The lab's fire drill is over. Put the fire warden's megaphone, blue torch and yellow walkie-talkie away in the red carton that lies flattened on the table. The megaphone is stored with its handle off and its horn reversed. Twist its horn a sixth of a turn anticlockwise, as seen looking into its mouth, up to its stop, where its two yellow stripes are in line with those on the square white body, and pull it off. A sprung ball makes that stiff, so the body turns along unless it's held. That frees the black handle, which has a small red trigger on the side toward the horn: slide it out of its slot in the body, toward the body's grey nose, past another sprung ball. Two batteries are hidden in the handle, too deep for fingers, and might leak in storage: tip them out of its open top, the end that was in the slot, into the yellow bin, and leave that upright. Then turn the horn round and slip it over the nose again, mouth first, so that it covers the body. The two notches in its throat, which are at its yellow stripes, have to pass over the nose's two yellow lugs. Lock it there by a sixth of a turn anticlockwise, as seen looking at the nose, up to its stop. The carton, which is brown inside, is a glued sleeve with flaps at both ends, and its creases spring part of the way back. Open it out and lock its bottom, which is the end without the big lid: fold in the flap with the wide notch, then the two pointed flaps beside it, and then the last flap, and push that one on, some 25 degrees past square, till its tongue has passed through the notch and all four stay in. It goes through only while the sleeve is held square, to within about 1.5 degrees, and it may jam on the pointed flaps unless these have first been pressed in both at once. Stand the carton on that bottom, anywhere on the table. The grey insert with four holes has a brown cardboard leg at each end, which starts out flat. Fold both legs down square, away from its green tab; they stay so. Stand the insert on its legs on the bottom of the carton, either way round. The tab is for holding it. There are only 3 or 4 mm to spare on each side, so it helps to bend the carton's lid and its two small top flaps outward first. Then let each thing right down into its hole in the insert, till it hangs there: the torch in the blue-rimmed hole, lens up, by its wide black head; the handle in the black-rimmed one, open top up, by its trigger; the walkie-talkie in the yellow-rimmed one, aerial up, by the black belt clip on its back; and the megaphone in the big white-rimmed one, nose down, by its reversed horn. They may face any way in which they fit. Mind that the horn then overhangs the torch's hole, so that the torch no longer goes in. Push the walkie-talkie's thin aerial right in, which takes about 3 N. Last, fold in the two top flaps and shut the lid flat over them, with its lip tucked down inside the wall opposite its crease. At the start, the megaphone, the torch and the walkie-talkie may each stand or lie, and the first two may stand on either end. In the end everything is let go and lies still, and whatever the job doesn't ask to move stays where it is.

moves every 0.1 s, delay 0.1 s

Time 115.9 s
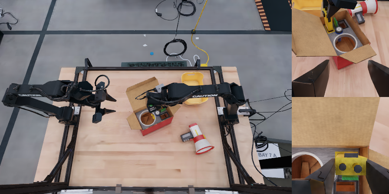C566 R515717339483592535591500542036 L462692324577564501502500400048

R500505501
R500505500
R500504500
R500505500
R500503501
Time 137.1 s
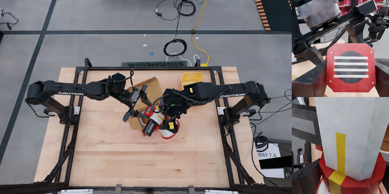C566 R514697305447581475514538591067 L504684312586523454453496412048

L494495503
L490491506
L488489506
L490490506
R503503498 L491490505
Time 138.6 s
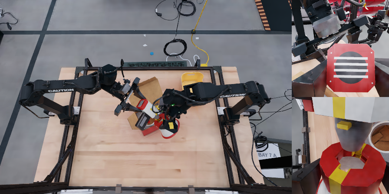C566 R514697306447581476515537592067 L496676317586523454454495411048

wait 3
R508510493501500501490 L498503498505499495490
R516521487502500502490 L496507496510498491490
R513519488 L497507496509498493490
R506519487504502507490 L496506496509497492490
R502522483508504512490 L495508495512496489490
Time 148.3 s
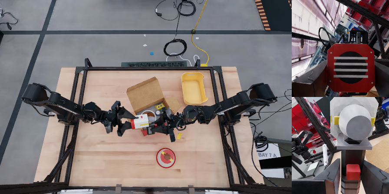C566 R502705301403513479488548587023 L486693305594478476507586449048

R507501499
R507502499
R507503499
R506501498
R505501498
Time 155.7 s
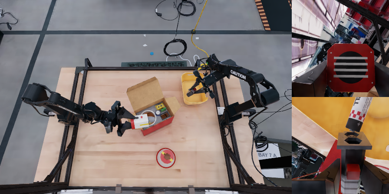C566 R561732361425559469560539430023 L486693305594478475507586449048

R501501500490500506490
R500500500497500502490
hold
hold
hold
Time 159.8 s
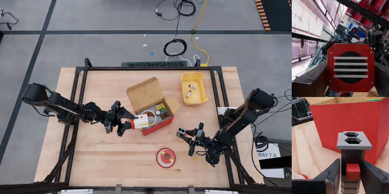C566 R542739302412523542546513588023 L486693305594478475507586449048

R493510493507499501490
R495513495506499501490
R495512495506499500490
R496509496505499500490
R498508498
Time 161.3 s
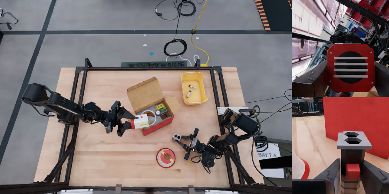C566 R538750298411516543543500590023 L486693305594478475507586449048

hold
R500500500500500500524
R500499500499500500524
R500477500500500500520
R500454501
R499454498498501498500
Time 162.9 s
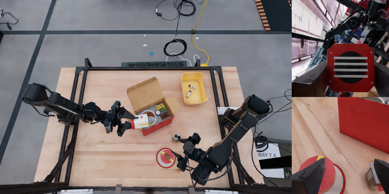C566 R532727283433562541555504584064 L486693305594478475507586449048

R492502481489504484506
R493505482490503485508
R494507484491503488506
R496507488493502490500
R497505491495502492505
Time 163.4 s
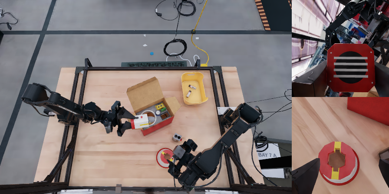C566 R529730275453582533561503579075 L486693305594478475507586449048

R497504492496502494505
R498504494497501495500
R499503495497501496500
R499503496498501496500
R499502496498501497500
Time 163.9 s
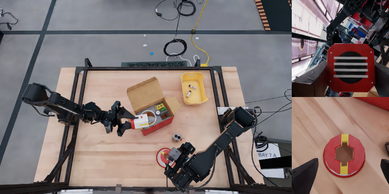C566 R527732271462588529563501577079 L486693305594478475507586449048

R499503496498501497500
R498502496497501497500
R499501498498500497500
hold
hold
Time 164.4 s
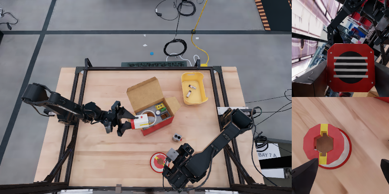C566 R527733270467590527564501577079 L486693305594478475507586449048

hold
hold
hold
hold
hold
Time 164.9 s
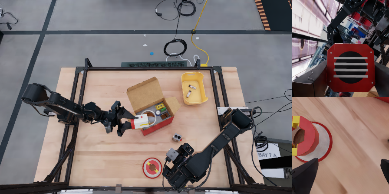C566 R527733270467591527564501577079 L486693305594478475507586449048

R496500497500493501500
R491500495501486501500
R489500495501481500500
R488500495501481500500
R488500495500482501500
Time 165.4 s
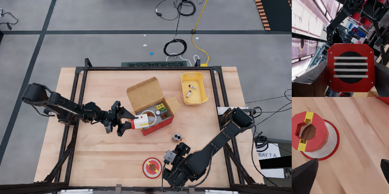C566 R523733268463590521549500587079 L486693305594478475507586449048

R489500494500482501500
R489499494500481500500
R489499494501481500500
R488499495501482501500
R489500495500482501500
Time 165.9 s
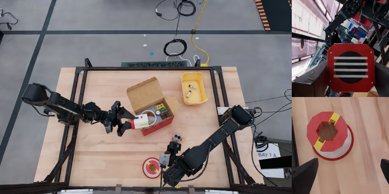C566 R518733265458590508518500598079 L486693305594478475507586449048

R489500495500481500500
R489499494501481500500
R493499496501489500500
R494500497500491500500
R493499496499490501500
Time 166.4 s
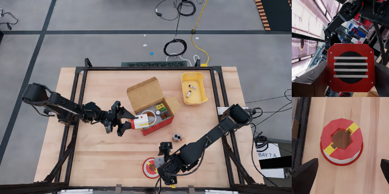C566 R513733263458591496491500600079 L486693305594478475507586449048

R493500497500489501500
R496500497500493500500
R497501498500495500500
R496500498500494500500
R496500498501492500500
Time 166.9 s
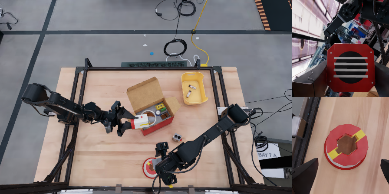C566 R511733261459590490478501598079 L486693305594478475507586449048

R495500498501492500500
R496500498500493500500
R498500498500496500500
hold
hold
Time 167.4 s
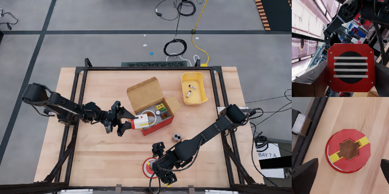C566 R509733260460591486467501594079 L486693305594478475507586449048

hold
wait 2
R495509500
R491517500
R491519499
R493514498
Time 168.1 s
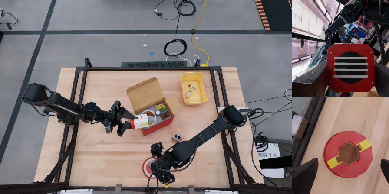C566 R507737260460591486468501595079 L486693305594478475507586449048

R496508499
R497506499
R497506499
R497508499
R498507499
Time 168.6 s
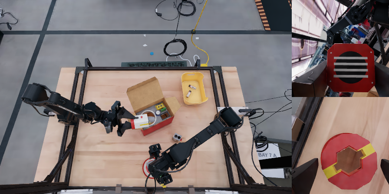C566 R505742260460591486468500595079 L486693305594478475507586449048

R498505498
R498505499
R498504499
R498504499
R499503499
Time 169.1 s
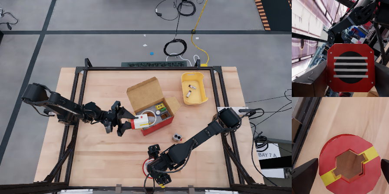C566 R504744260460591486468500595079 L486693305594478475507586449048

R499501500500500500460
R500500499500500500460
R500500499500500500460
R500500499500500500460
R500500500500500500460
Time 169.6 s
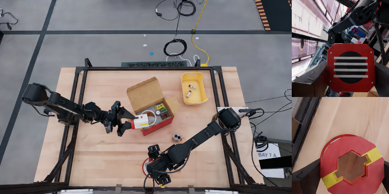C566 R504745259460591486468500595067 L486693305594478475507586449048

R500500500500500500460
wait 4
R500485503502499502490 L494494507497505504490
R500470506505499504490 L487488514494510507490
R500473505504499504490 L489490512494509506490
R499477509508498507490 L488489512493510506490
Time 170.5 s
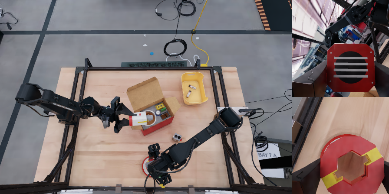C566 R504738261458590489467496594067 L483690308593482469497583444048

R499478515513497510490 L486485516492512508490
R499474519516496512490 L483484520490514510490
R499475519516496512490 L482484519490514510490
R498476518515496512490 L482483519490514510490
R498476518515496512490 L483484519490514510490
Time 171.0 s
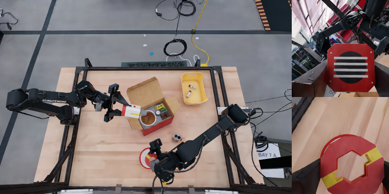C566 R503727268443582504464470588067 L476683317587488453474570434048

R499477518516496512490 L483485519490514510490
R499478519516496512490 L482484519490514510490
R499479518515496512490 L482484519490514510490
R498479518515496512490 L482484519490514510490
R498481518516496512490 L490491511494508506490
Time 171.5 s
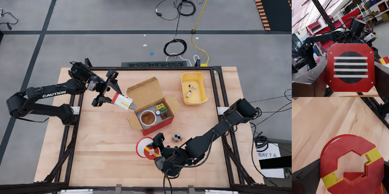C566 R501715276426565518466441574067 L467674326575491435447551432048

R499481518516497512490 L497498503499503502490
R499482518515497512490
R499482518515496512490
R499482517515496512490
R499481517516496512490
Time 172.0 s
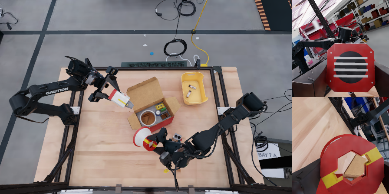C566 R500706285413542526476418553067 L465672328572491431442547433048

R499483517516496512490
R499483517516496513490
R499483517516496512490
R499484517515496512490
R499485517515496512490
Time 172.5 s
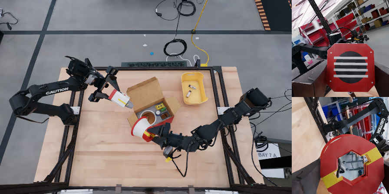C566 R499698293405515526492404527067 L465672328572491431442547433048

R499487516516496512490
R499487516516496513490
R500487516516496513490
R500489516516496512490
R499490516516496512490
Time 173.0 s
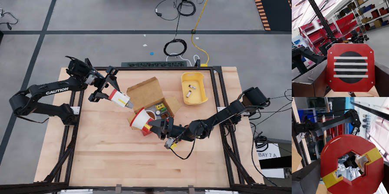C566 R499691302402488519512401502067 L465672328572491431442547433048

R499491515515496511490 L508503495
R500492511512496509490 L516506491
R500494509510497507490 L517506490
R500496505506499504490 L510504495
R500499502 L508503496
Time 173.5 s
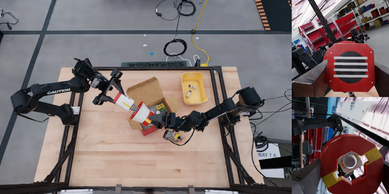C566 R498687308405470508528406484067 L470674325572491431442547433048

L509504495
L509504495
L507503497
L505502497
L505502497
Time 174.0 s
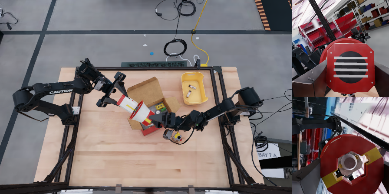C566 R498687308405470507529406482067 L474676323572492431442547433048

L504501498
L504501498
L504502498
L504501498
L502500499
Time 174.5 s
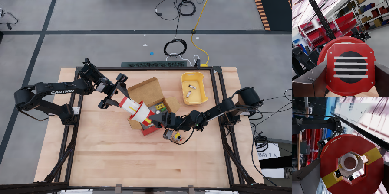C566 R498687308405469507529406482067 L476677321572492431442547433048

hold
hold
hold
L509505496
L517509491500501499490
L514508492
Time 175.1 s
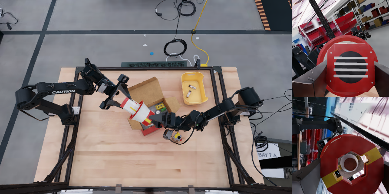C566 R498687308405470507529406482067 L478678320572492431442547434048

L511505494
L512504493
L512504493
L507502496
L505502497
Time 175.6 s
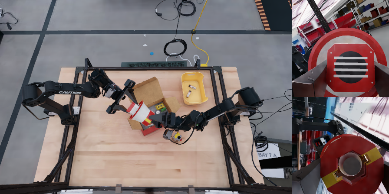C566 R498687308405470507529406482067 L484681316571492431441547434048

L506502497
L507502497
L504501498
L503501498
L503501498
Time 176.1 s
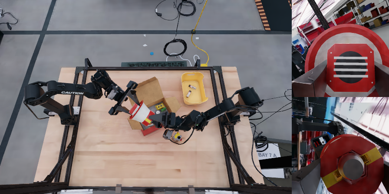C566 R498687308405470507529406482067 L487682315572492431442547434048

L504501498
L504501497
L504501497
L503500499
hold
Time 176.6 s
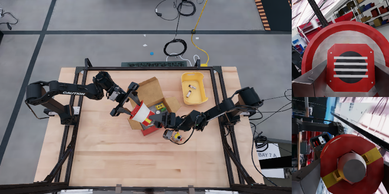C566 R498687308405470507529406482067 L488683314571492431441547434048

hold
hold
L500499500493498504490
L500500501486495508490
L500500501482493510490
L500500501483493510490
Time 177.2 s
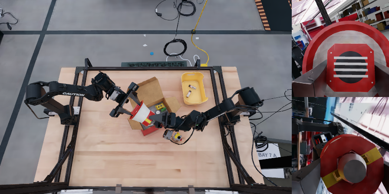C566 R498687308405469507529406482067 L489683314575489435442535427048

L500500500483494510490
L500500501483494510490
L500501502483493510490
L500500501483493509490
L501501501483493509490
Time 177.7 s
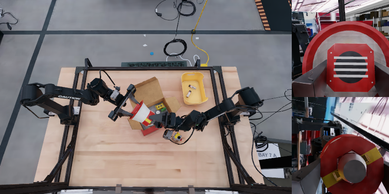C566 R498687308405469507529406482067 L489683314584485448448503415048

L501501501483494510490
L500501502483494511490
L500501501483493510490
L500502501483493510490
L500502501483494510490
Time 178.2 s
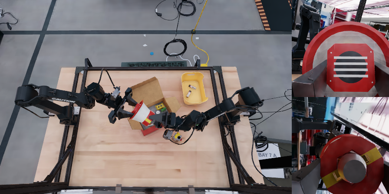C566 R498687308405469507529406482067 L489683314592487463461471413048

L500501501483494510490
L500501501483493510490
L501501501490496506490
L500501501497499502490
hold
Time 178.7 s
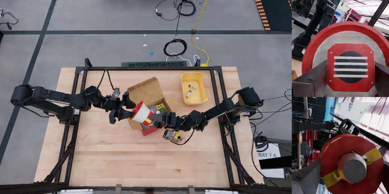C566 R498687307405469507530406484067 L489683314596493474474448419048

hold
hold
L500502501
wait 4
R500500500500499501514
R500500499500499500514
R500500501500500500512
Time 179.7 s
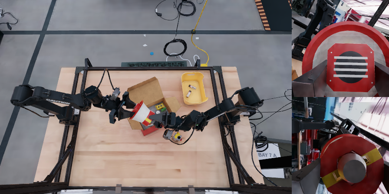C566 R498687308405469507529406483072 L489684315596494474475447419048

L500497498
L500497499
L500498499
hold
R511505493
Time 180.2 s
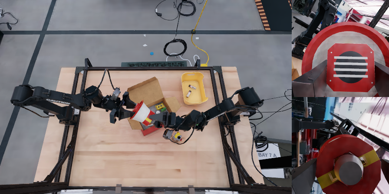C566 R498687308405469507529406482079 L489684315597494475475446419048

R522510486
R527513483 L503503502502498507490
R527512485 L506506504504496514490
R522507494492501497500 L506508504506495517490
R518502505485502494500 L506508504506495517490
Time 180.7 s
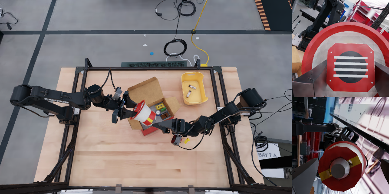C566 R509691301405469507530406484079 L490686316597507477484447417048

R515500512481503493500 L506507504506495516490
R515501511481503493500 L507509504506495517490
R515501510481503493500 L507509505506495517490
R515501510481502493500 L507508505506495517490
R516501510482502493495 L506509504506494517490
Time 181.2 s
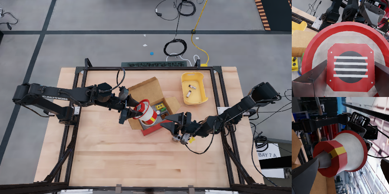C566 R516691306403485519518402512079 L493689318592536488506455411048

R516501511482503493495 L506509504506495517490
R516500510482503494495 L506509505506495517490
R515500510481503494500 L506508505506495517490
R515500511481503493500 L506508505506495517490
R516500510482503493500 L505509505506495517490
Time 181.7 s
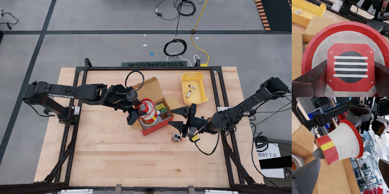C566 R524691311404504526508410542074 L496693320578562501525470408048

R516500510482503494500 L505509505506494517490
R516500510482503494500 L505509504506494517490
R516500510481502494500 L505508504506495517490
R516500509481502494500 L505508505506495517490
R516500509482503494494 L505516505505495516490
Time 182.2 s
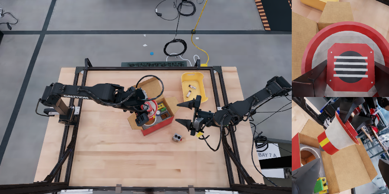C566 R532691316407523527501427568073 L499697322556582514539490408048

R516499509482503493494 L504523504505495514490
R515500509482502493495 L503533501503498508490
R514500508483502494500 L501536500
R510500505489501496500 L501526500
R511500506488502496500 L500510500
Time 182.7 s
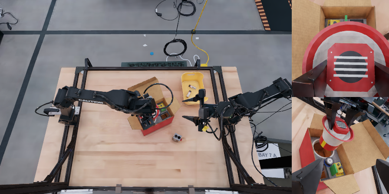C566 R539691321412541522498450586067 L500711323542588521544501410048

R513500507485502495500
R515499508482502494500
R516500508482502494500
R510500505489501496500
R508500504491501496495
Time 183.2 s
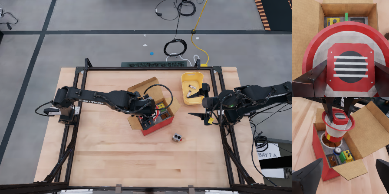C566 R546691324417554513498474596067 L500712323542588521544501410048

R509499504490501496495
R510499504489501497500
R506500502493501498500
R504500502495501498500
R505500502495501498500
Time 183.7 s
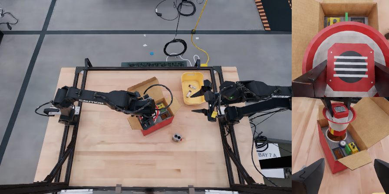C566 R550691326420560507500488599063 L500712323542588521544501410048

R505500503495501498500
R504499502495500498500
R505499502495500499500
R505500502495501498500
R503500502496501498500
